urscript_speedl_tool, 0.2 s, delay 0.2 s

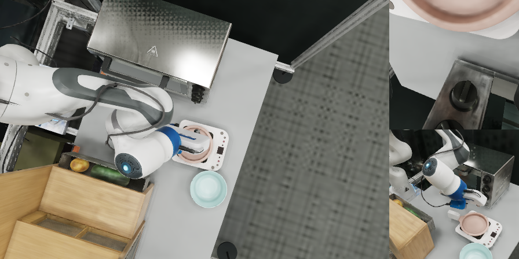R -28 810 31, 43 84 33, -89 34 29, 61. Camera 941, 0 100 4, 100 0 0

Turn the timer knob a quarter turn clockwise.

speedl(in_tool([-0.060, 0.047, 0.075, 0.39, -0.40, -0.27]), a=5)
rq_move(57)
